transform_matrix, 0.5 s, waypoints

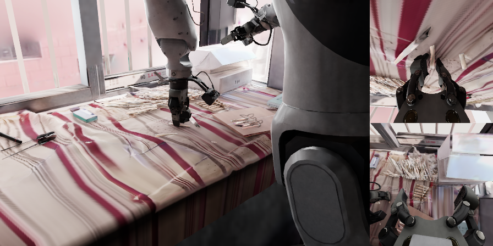R 459 -243 224, 82 13 -56, 14 -99 -3, 121. L 396 54 12, 0 0 -100, -49 87 0, 17. Camera -286 621 397, 69 -60 -40, -65 -76 1
right matrix: 0.554 0.136 0.822 0.459 0.053 -0.990 0.128 -0.243 0.831 -0.028 -0.556 0.224; gripper: 0.121
left matrix: -0.870 -0.494 -0.004 0.396 -0.494 0.870 -0.001 0.054 0.004 0.001 -1.000 0.012; gripper: 0.017

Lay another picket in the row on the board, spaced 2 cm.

left matrix: -0.871 -0.492 -0.004 0.396 -0.492 0.871 0.000 0.054 0.004 0.002 -1.000 0.009; gripper: 0.000
